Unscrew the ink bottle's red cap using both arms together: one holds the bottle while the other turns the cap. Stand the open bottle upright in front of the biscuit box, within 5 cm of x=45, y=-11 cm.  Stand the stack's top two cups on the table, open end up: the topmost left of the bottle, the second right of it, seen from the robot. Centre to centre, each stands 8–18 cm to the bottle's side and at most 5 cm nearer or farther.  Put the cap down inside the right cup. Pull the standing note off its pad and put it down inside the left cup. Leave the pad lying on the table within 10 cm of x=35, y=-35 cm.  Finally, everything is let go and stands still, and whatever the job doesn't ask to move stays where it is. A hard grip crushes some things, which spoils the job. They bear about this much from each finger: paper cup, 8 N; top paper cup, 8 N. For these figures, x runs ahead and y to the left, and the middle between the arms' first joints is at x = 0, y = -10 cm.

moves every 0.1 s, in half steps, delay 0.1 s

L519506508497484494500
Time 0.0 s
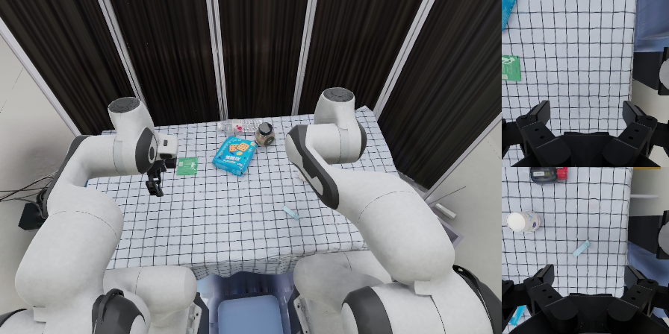C555 R549710383500600498508498400085e559625267 L427709376500600499507499400085e434624259

L538512516491468489500
L569524530484448482500
L588528540481434476500
L594528541481430474500
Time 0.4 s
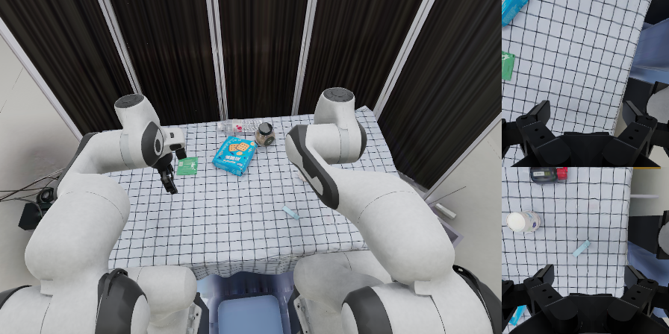C555 R549710383500600498508498400085e559625267 L437713379512599493537489408085e434621267

L590528541483428474500
L590528539483428474500
L592530541483428474500
L594530543483430474500
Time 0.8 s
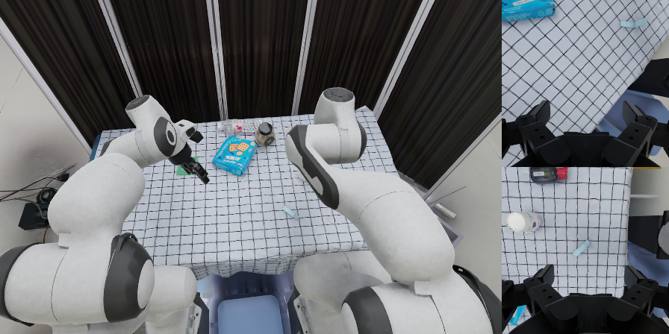C555 R549710383500600498508498400085e559625267 L456719388536593493575466443085e435618279

L594530541483430474500
L594530539481430474500
L592532541479432473500
L596530543473436473500
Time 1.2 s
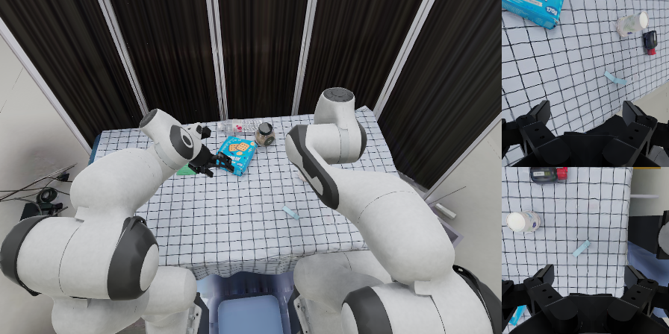C555 R549710383500600498508498400085e559625267 L476725396555584504584445494085e436617289

L596532543469438470500
L595530545462444465500
L596530543458448463500
L595528547454454461500
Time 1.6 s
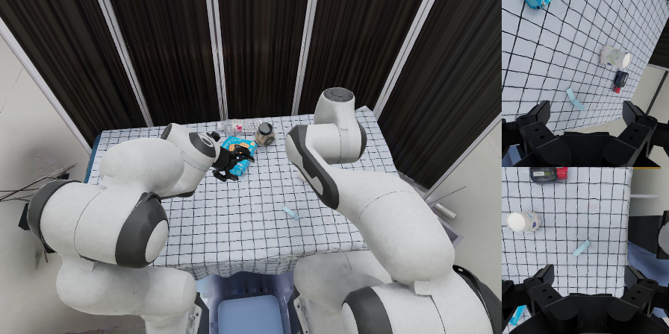C555 R549710383500600498508498400085e559625267 L496731404569571512560434545085e438618304

L597528547454456459500
L597530545453456456500
L595530545452454458500
L597528545452454458500
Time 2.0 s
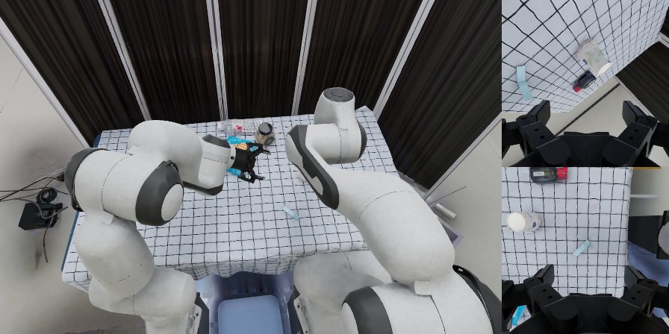C555 R549710383500600498508498400085e559625267 L516738413584552516518446582085e441623324

L597528545452454458500
L593532545454456459500
L591534545456458459500
L578548537465466468500
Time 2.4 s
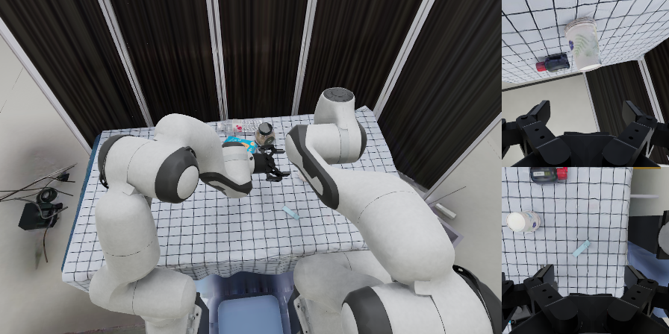C555 R549710383500600498508498400085e559625267 L535744422590532530475481595085e446633340

L565564532474476479500
L539578525487488490500
L528582519498494496500
L515564512
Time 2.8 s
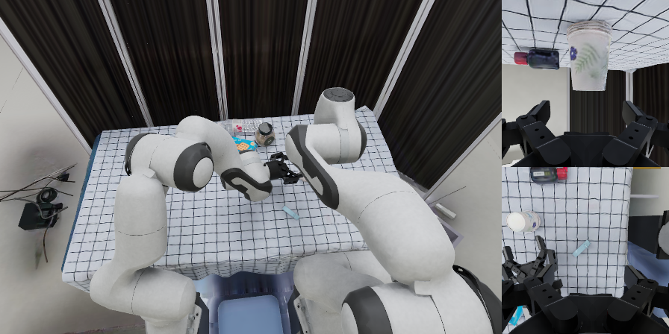C555 R549710383500600498508498400085e559625267 L547758427589525539460500592085e451645352

L513542508
L507510507
L502500504
hold
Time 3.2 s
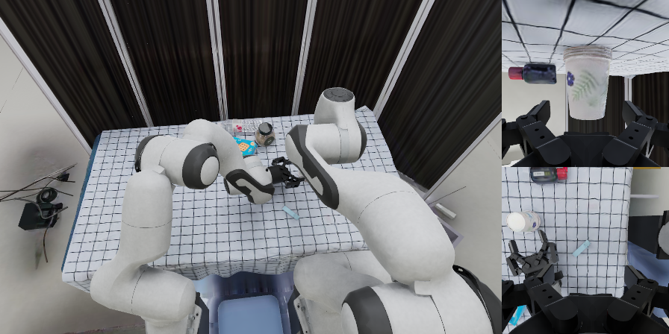C555 R549710383500600498508498400085e559625267 L549765429588525540459500591085e453652357

hold
L511508505
L523514511
L546526521
L555532528
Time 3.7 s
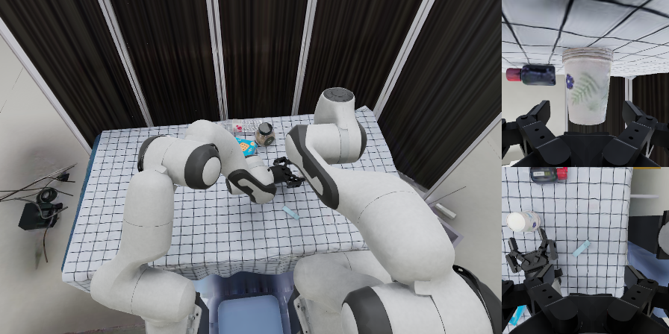C555 R549710383500600498508498400085e559625267 L552767430589525540459500591085e454655358

L555522528500500502489
L545510525500500502489
L530500518500500500492
L521502512
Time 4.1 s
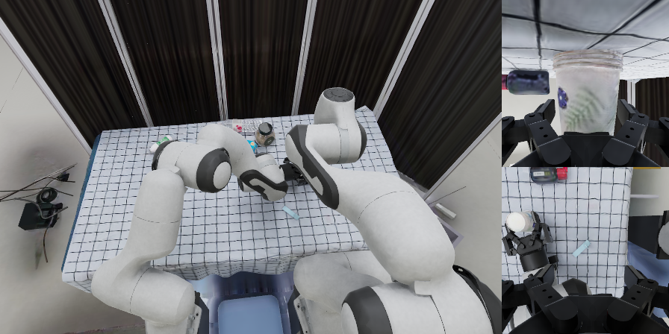C555 R549710383500600498508498400085e559625267 L563770435588525539459500591074e460662361

L507506505
L504502502
hold
hold
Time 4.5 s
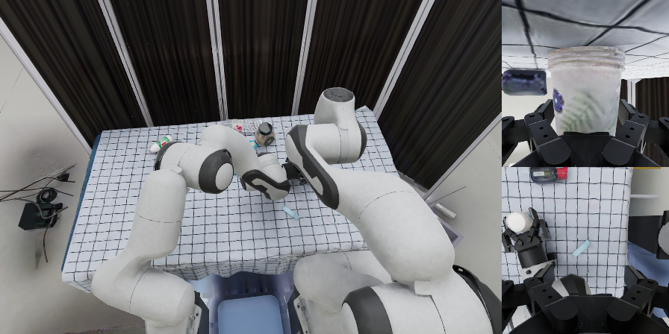C555 R549710383500600498508498400085e559625267 L564770436589525539459500591074e461664361

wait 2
L500502500498500500483
L500502500498500500483
L500502500500500500486
L502502502500500500495
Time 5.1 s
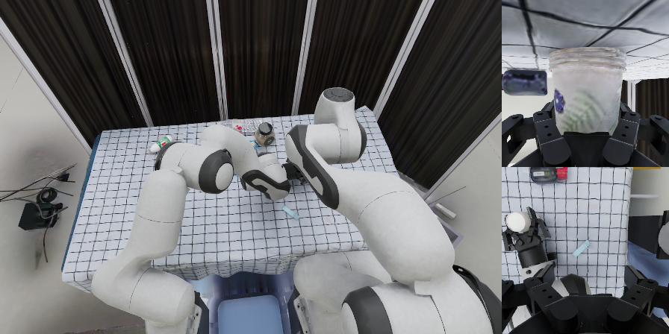C555 R549710383500600498508498400085e559625267 L564771436588525539459501591062e461664361

hold
hold
hold
hold
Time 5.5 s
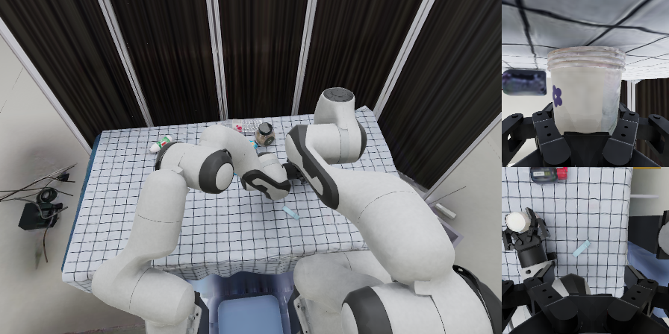C555 R549710383500600498508498400085e559625267 L564771436588525539459501591057e461663361

L500490498
L500480498
L498454500
L496438500
L496420498
L498412496
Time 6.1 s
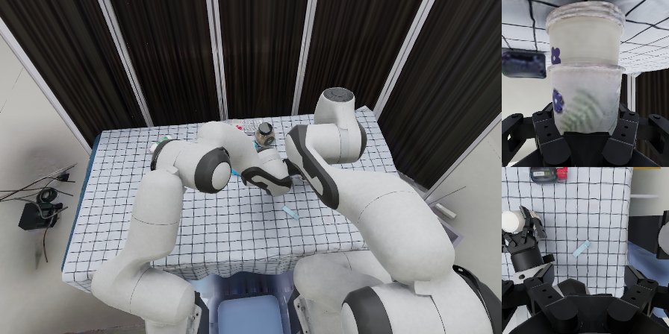C555 R549710383500600498508498400085e559625267 L565761436588525539459501591057e460657358

L491412495508502503500
L481420494513504506500
L447454484536510516500
L424478475558516525500
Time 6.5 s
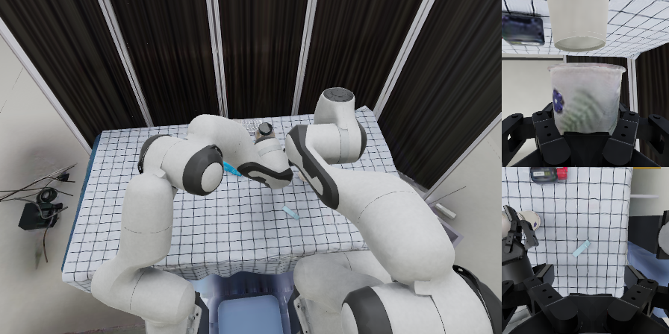C555 R549710383500600498508498400085e559625267 L562744435588525539462489592057e456646351

L407492471565518526500
L407492471569520526500
L409490471569520526500
L409490469569520526500
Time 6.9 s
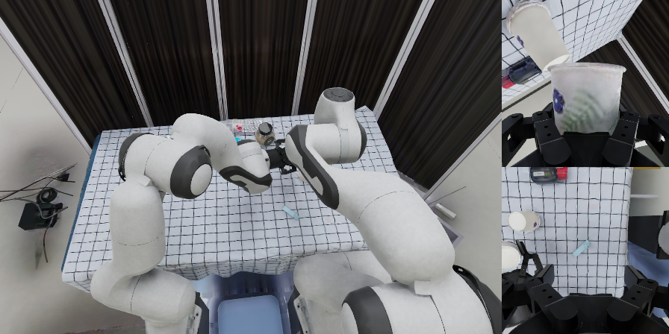C555 R549710383500600498508498400085e559625267 L544742431589524539482439578057e450637344

L407492471569518526500
L406492473569518528500
R513512508502512502485 L409496471569520528500
R526524515504526504485 L411498470569520526500
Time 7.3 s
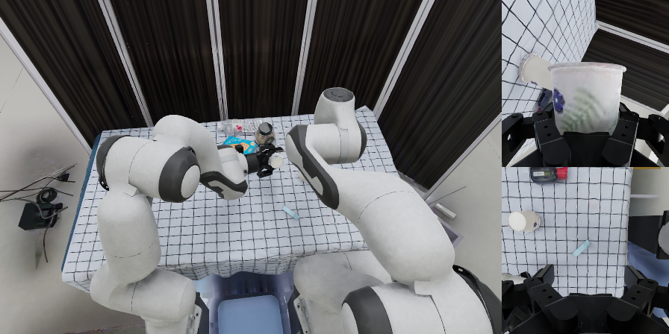C555 R550710384500600498506498400083e558624267 L525741425589523538509407536057e445631337

R549548526507542509488 L409504471571518526500
R559558533511554511500 L409510471571518526500
R564564536511556511500 L411516472571518526500
R561562533511556511500 L411520472571518526500
